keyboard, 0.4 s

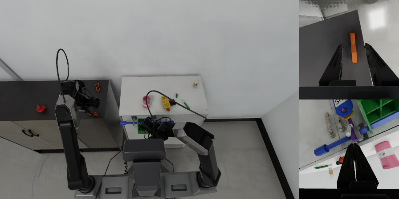R 45 931 373, -2 82 57, -87 -29 39, 4. L -346 906 462, 28 96 -3, -23 4 -97, 37. Camera 958, 1 86 52, 100 -1 0

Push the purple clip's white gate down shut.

R> x1 L> a9 f5 w1 k2 q4 l4 x1
